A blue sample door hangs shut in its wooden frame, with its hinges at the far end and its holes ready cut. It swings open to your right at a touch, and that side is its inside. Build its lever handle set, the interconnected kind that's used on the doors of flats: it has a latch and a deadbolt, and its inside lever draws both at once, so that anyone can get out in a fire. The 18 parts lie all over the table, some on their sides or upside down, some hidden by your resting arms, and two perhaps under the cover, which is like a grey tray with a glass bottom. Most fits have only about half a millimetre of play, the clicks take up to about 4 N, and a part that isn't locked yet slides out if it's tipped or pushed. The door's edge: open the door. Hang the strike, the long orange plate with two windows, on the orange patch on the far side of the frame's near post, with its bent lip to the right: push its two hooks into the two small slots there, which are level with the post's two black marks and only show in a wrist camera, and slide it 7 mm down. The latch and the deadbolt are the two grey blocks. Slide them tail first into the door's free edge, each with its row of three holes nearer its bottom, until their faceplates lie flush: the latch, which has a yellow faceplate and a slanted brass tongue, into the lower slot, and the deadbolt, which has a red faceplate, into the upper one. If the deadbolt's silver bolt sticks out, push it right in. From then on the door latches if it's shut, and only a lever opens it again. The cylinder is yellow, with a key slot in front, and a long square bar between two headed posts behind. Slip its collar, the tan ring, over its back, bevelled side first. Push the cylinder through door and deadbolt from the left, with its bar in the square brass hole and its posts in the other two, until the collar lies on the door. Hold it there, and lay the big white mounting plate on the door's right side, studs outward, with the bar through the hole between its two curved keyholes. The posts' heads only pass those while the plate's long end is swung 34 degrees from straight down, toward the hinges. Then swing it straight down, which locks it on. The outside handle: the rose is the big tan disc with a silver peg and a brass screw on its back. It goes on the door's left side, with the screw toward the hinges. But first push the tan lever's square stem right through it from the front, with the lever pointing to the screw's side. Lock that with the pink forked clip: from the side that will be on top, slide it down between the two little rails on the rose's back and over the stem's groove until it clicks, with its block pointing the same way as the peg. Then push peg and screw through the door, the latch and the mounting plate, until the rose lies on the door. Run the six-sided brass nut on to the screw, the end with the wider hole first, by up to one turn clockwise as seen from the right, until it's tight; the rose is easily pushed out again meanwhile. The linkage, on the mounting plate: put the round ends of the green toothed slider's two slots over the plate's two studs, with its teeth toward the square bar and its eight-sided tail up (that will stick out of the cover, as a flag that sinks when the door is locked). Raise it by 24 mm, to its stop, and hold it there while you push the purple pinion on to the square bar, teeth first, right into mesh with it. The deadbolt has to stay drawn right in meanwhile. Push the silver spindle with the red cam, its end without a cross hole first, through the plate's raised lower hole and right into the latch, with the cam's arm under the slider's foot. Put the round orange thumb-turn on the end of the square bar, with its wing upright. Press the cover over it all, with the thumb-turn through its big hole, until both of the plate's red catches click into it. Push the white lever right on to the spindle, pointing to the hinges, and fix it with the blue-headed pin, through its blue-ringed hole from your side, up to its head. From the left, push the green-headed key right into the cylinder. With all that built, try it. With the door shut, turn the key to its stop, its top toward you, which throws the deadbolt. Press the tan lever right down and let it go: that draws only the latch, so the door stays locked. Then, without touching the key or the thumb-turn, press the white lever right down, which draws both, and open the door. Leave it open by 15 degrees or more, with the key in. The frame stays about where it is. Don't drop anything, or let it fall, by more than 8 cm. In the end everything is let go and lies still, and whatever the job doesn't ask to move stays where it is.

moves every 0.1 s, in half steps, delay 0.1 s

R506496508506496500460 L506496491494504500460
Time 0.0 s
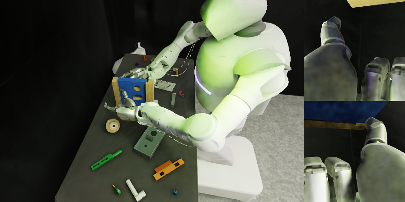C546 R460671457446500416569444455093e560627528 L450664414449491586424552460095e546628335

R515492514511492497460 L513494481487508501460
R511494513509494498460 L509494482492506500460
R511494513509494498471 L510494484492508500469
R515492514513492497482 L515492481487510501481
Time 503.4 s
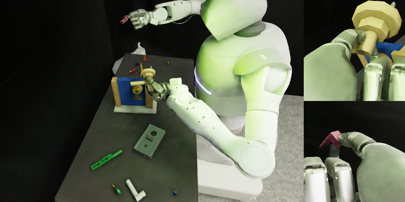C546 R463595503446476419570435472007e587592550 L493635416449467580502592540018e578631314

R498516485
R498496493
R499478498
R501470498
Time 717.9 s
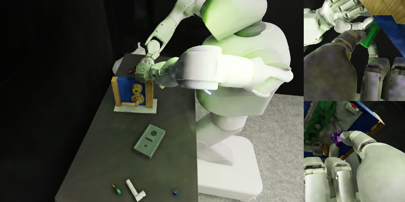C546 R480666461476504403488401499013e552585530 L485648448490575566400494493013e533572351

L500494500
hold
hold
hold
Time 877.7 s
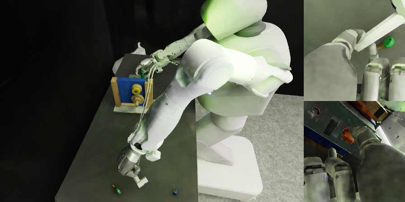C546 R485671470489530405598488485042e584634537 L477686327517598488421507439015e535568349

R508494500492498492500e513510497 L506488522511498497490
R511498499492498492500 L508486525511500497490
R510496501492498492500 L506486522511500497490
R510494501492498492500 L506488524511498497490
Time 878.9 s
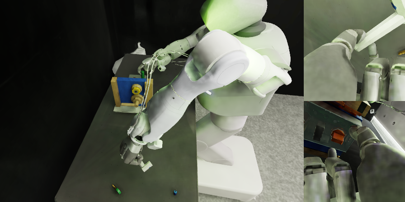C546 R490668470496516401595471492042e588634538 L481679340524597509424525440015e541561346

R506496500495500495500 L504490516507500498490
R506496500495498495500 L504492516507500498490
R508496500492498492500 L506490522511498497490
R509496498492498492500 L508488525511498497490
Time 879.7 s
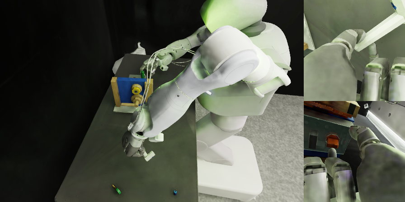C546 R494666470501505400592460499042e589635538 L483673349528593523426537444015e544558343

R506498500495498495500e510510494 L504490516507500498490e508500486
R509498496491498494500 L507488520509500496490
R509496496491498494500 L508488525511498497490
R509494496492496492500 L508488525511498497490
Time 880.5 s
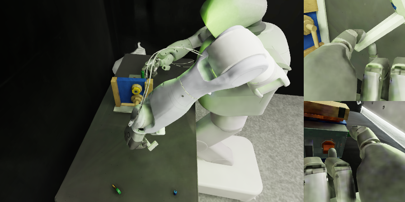C546 R497664469504494400587451507042e591636538 L486669358533587537429549450015e547557340

R509494498493498494500 L506488522509500496490
R509496496491496494500 L508486525511500497490
R509496496492496492500 L508486525511498497490
R509496496492496492500 L506488524511498497490
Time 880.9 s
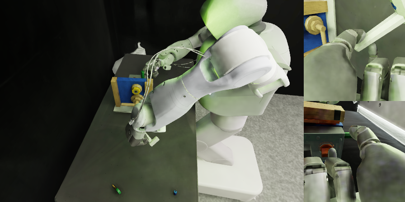C546 R499663468506487401584448512042e592636538 L488666363534583544430554453015e548556338

R509496496491496494500 L506488524511498497490
R507498496495498495500 L506492516507500498490
R507498496493498494500 L506490516507500498490
R509496496491498494500 L507488520509500496490
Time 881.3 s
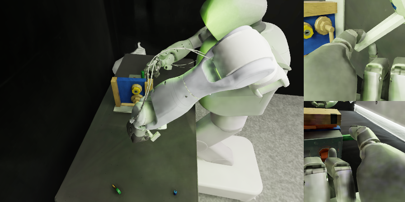C546 R500662467507482402582445516042e592636538 L489664367535579549432558456015e549556337

R510496494491496494500 L506486524511498497490
R510496494492496492500 L508488525511498497490
R510496494492496492500 L508488525511500497490
R510496494492496492500 L508486525511500497490
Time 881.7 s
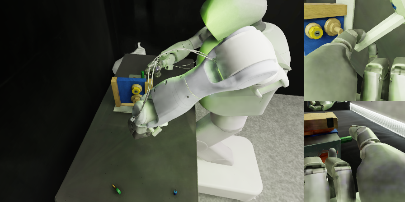C546 R502661467508475404578441522042e593636538 L490661372537574556434563460015e550556336

R507498498495498495500 L504490516507500498490
R507498496495498497500 L504492516507498496490
R508496494491496494500 L507488520511498497490e506506485
R510496494489496493500 L508488523511500497490e508506484
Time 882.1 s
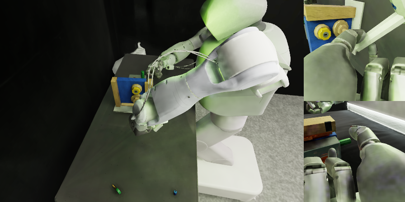C546 R504660466509470405575439526042e593636538 L492659376538569561435567464015e551556335

R510496494491496494500 L508488523511500497490
R510496494492496492500 L508488523512498495490
R510496492492496492500 L508486525512498495490
R507498496495498495500 L506490516507500498490
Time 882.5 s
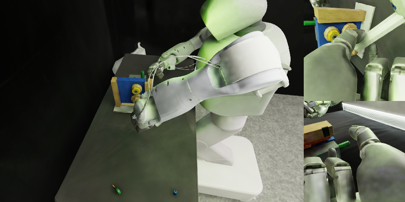C546 R506659465510463407571437532042e593637537 L493656381540563567438572469015e552557333

R507498496493498496500 L504492516507500498490
R508498494491496494500 L506488522509498496490
R510496492491496494500 L508488525511498497490
R510496492491496494500 L508488523511500497490
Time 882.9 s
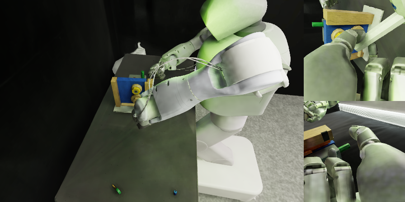C546 R507659464510458410568436537042e594637537 L494654385540557571440575474015e553557332

R510496492492496492500 L508486523511500497490
R510496494492496492500 L508486525511498497490
R507498496493496496500 L504492518507498498490e504510486
R505498495493496496500 L504492516507500498490e504512486
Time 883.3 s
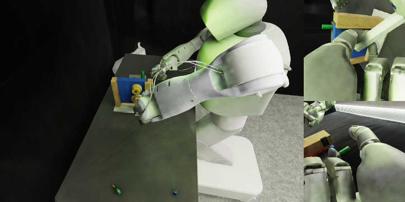C546 R509658462510452413563435543042e594637537 L496651390541551576441578479015e553558331

R508496492491496494500 L508490519511500497490
R510496492492496492500 L508488523512500495490
R510496492492496492500 L508488525511498497490
R508496492491496494500 L508488525511498497490
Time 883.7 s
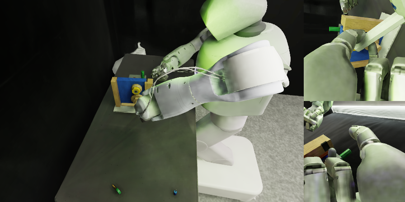C546 R511657461510447416559435548042e594638537 L497649394542544579443581485015e553559329

R510498492491496494500 L508486525511498497490
R508498494495496497500 L506492516507500498490
R508498494495496497500 L504492516507500498490
R508496492491496494500 L507488520509500496490
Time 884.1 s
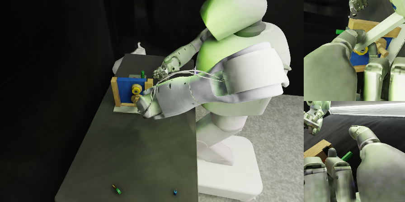C546 R512656460511442419555436553042e595638536 L498646399542538583445583489015e553560328

R509496490492496492500 L508488523512500495490e501514488
R509496490492496492500 L508488525512498495490e501514488
R510496492491494494500 L508488523511498497490
R511496490491494494500 L508488523511498497490
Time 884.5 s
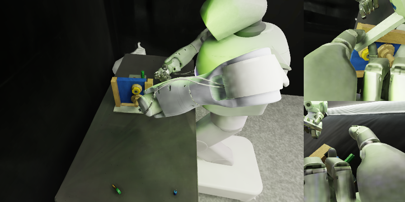C546 R514656458510437423550436559042e595639536 L500644404542530586448585496015e553562327

R506498493495498497500 L506492516507500498490
R506498493493496496500 L504492516507500498490
R509498490491494494500 L506488522511498497490
R509496488491494494500 L508488525511498497490
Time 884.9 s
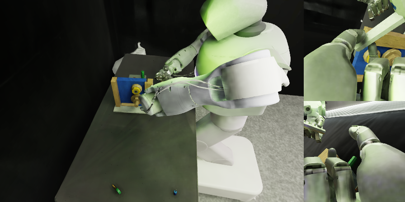C546 R516655457509432427546438564042e595640535 L501641408542524588449586501015e553563327

R509496490491496494500 L508488523511500497490
R509496490491496494500 L508488523511500497490
R511496489491494494500 L508488525512498495490
R508498492495496495500 L504492516507498498490
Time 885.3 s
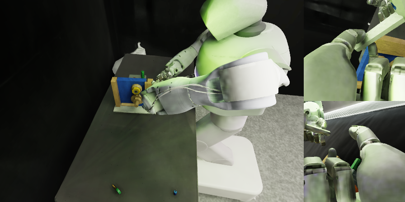C546 R518654455509427432540440569042e594640534 L503639413542515590451587508015e552564327

R506498491495496495500 L504492516507500498490
R507498489493494494500 L507488520509500496490
R509496488491494496500 L508488523511500497490
R509496488491494494500 L508488525511498497490
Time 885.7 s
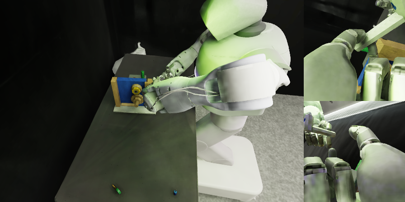C546 R519654453508424435535442573042e594641534 L504637417541508591453587513015e551565327

R510498486491494494500 L508488525511498497490
R510496486491494494500 L508486525511500497490
R506498491495496497500 L504492516507500498490
R507498489495494497500 L506492516507500496490
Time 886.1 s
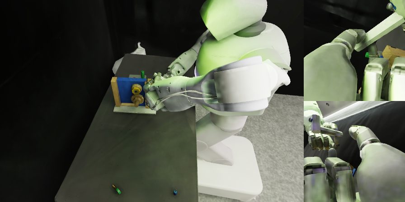C546 R521653450507420440530445578042e594642532 L505634421541500591455587520015e550567327

R510498486491492494500 L507488520509498496490
R510496484489492493500 L508488523511498497490
R510496484489494493500 L508488525511500497490
R508496484491494494500e506514487 L508490523509500496490
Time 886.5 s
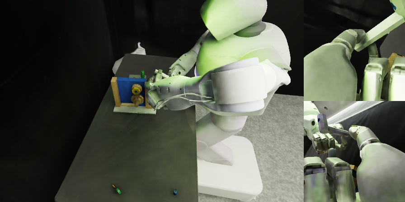C546 R523653447506416446524448582042e593644531 L507631426540493592457587526015e549568328

R508498486493494494500 L506492518509500498490
R507496487493494494500 L504492516507498498490
R510496486493494496500 L505492514507498498490
R510494486491494496500 L505492514507500498490
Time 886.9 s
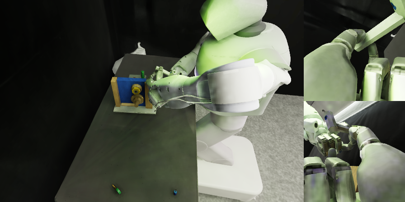C546 R525652444505413450518452586042e594646529 L508629430539487591458586530015e547569329

R508494486493494494500 L505494514505500497490
R507496487495496497500 L505494512505500497490
R505496489495496497500e507512487 L504496509504500499490
R504498493495496497500 L502498507
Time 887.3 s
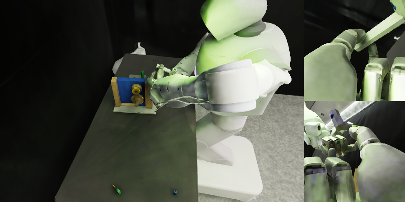C546 R526651442504411455513455589042e593647528 L508628432538482591459585534015e546570330

R502496494
R501492496
R501492496
R501492496
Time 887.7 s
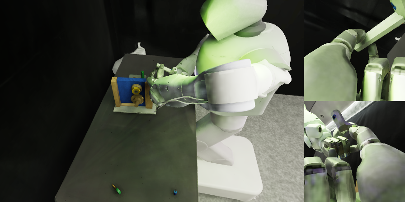C546 R527650441503410456511457590042e594648527 L509628433538482591459585534015e546570330

R499494496
R499494498
R501494498
R501492496e512506495
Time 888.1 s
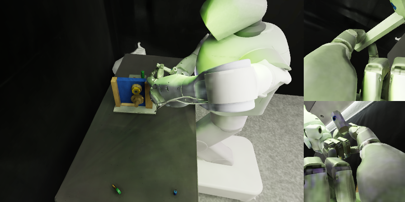C546 R527649440503410456511457590042e595648527 L509628433538482591459585534015e546570330

R501494496e512508493
R501494496
R501494496
R501494496
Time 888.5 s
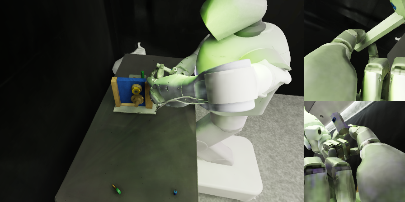C546 R527647439503410456511457590042e596649526 L509628433538482591459585534015e546570330

R501494496
R501496496
hold
hold
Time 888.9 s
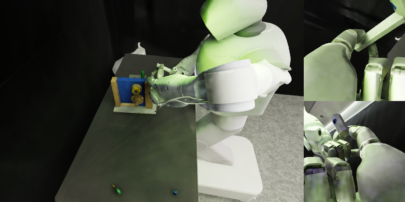C546 R527646439503410456511457590042e596649526 L509628433538482591459585534015e546570330

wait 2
R497488495
R496478491
R494476490
R494476490
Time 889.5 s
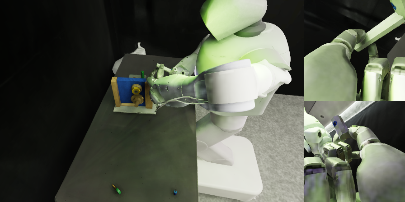C546 R527643437503410456511457589042e596648526 L509628433538482591459585534015e546570330

R494476490
R494476490500502500500
R495474488
R495476488
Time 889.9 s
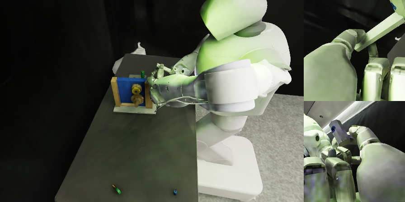C546 R526638435503410456512457589042e595648527 L509628433538482591459585534015e546570330

R497486495500502500460
R498496499500502500460
R500500500500500500484
R500500500500500500484
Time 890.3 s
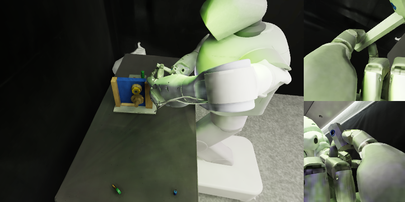C546 R525636434502410456513457589019e595648527 L509628433539482590460585534015e546570330

R500500500500500500483
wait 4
L500500500500500500522
L500500500500500500522
L500500500500500500516
hold
hold
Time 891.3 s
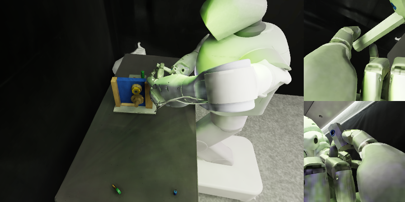C546 R525636434502410456513457589019e595648527 L509628433539482590460585534032e546570330

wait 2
L496502491
L494502484
L494504484
L496502491
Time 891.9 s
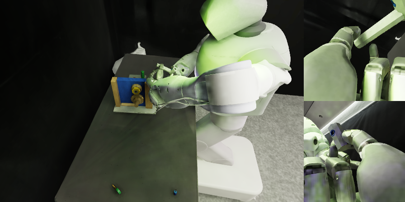C546 R525636434503410456513457589019e595648527 L508628431538482591460585534032e546570329

L496502491
L495504486
L495504486
L497502489
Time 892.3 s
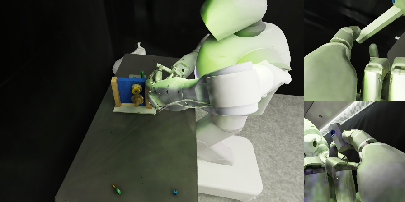C546 R525636434503410456513457589019e595648527 L507629428538482591460585534032e547570328

L498502491
L498502491
L496502491
L496502493
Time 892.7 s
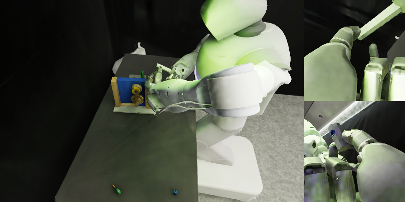C546 R525636434503410456513457589019e595648527 L506629426538482591460585534032e547571327

L500502494
L500504494
L498502493
L498502493
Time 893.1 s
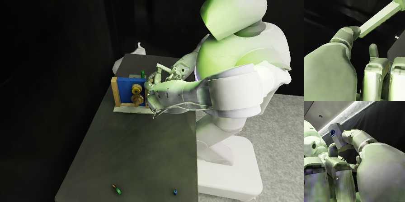C546 R525636434503410456513457589019e595648527 L505629425538482591459585534032e548571327

L500502494
L500502494
L498502493
L498502493
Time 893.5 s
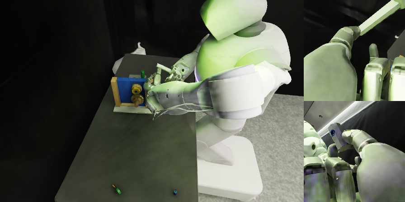C546 R525636434503410456513457589019e595648527 L505630424538482591459585534032e548571326

L498502493
L500502494
hold
hold
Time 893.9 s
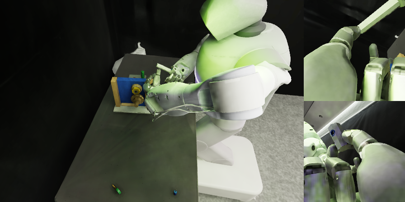C546 R525636434503410456513457589019e595648527 L504630423538482591459585534032e548572326

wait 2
R498508506 L496504491
R496514514504500499490 L491506479
R496516515 L488506474
R496516514 L490506477
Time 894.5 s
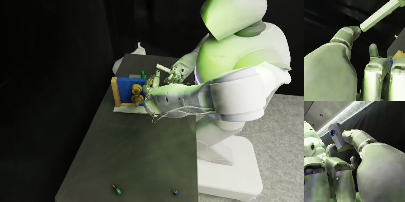C546 R525638435502411455513455589019e595647528 L503630420539482590459585534032e549572325

R493512517506502500490 L496508476496498499495
R489506520511504499490 L500512475492498500495
R488504522511504499490 L501512473492498500500
R488504522511502499490 L501512473492498500500
